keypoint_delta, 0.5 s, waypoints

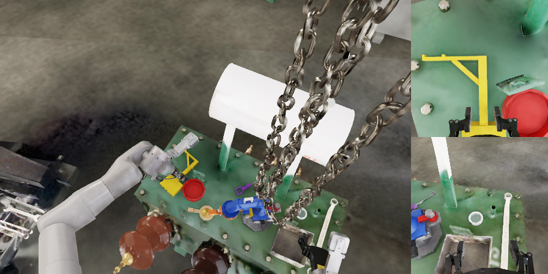R 346 950 192, 24 57 79, 96 1 -29, 70. L -101 1067 476, 24 93 26, 74 0 -68, 36. Camera 1107, 0 86 52, 100 0 0

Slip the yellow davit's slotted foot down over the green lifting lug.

L503514503497500503504500498
